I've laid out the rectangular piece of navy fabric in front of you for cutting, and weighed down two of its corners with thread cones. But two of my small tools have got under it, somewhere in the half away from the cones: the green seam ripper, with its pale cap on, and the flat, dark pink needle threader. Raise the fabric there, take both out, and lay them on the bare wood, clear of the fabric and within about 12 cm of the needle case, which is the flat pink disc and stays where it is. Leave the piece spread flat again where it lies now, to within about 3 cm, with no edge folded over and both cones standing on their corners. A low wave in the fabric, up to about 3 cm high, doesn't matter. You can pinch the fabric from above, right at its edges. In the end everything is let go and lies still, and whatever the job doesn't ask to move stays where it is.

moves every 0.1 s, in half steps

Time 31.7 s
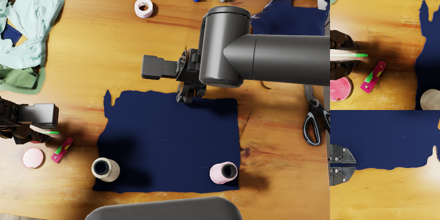C575 R516709317486599503509499600009e584602285 L425710291517599500499500400021e373597237

R498508501496500500492
R499504498
Re502508499
hold
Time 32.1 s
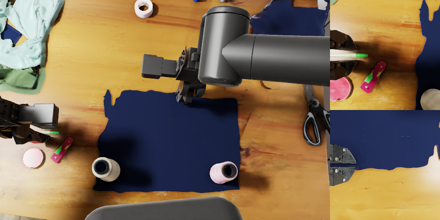C575 R516710317487599501509500600009e584603285 L425710291517599500499500400021e373597237

hold
hold
hold
hold
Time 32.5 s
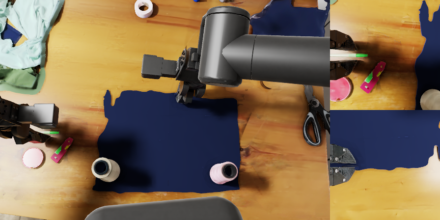C575 R516710317486599501509500600009e584603285 L425710291517599500499500400021e373597237

hold
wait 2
R499500503502500499522 L500472500
R499500503502500499522 L500444500
R505462502500500500517 L501432506
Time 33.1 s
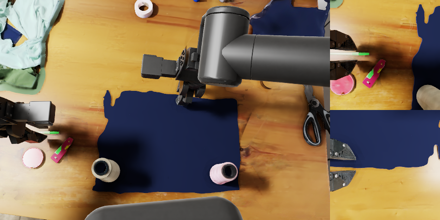C575 R516709317487599501509500600023e584603285 L425705290517599499499499400021e372597233

R510424501500500500507 L502432508
R524404514 L502432508502500499530
R537408516 L502432508502500499530
R555420520e554462470 L504432507504500500540e498570460
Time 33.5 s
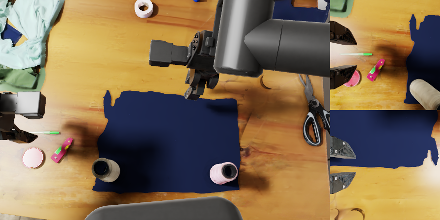C575 R520694317486599500509501600029e589593282 L425691290517599498499498400043e370604224

R565428521e557468463 L506432506503500498537e500554472
R538460511 L506458506503500498527
R513486507 L498484508504500500514
L500500500500500500505
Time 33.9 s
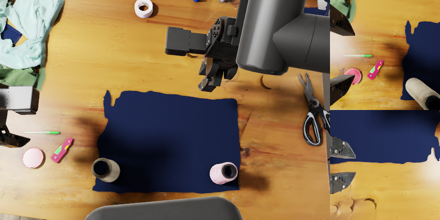C575 R528684320486599501509500600029e596590278 L425682291517598500499500400079e370612221

Le499492503
hold
hold
hold
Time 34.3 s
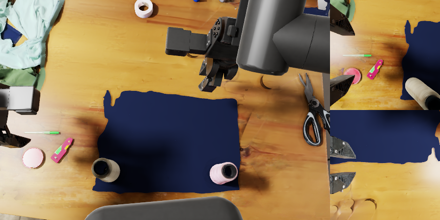C575 R528685320487599501509500600029e596590278 L426683291517598500499500400079e370611221

hold
hold
hold
hold
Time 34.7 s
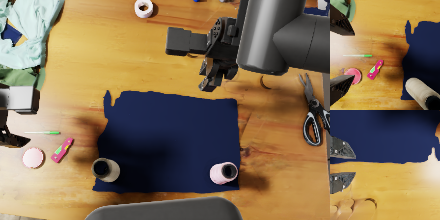C575 R528685320487599501509500600029e596589278 L425683291517599500499500400079e370611221

hold
hold
hold
hold
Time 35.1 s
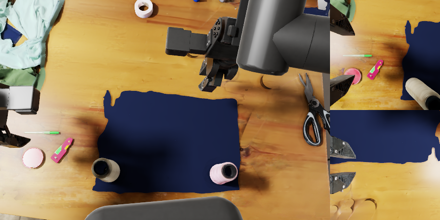C575 R528685320487599501509500600029e596589278 L425683291517598500499500400079e370611221

hold
hold
hold
hold
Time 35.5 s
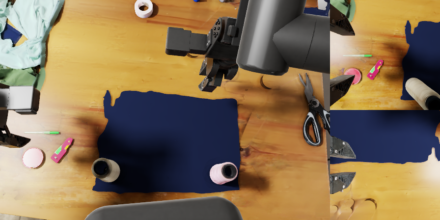C575 R528685320487599501509500600029e596589278 L426683291517598500499500400079e370611221

done
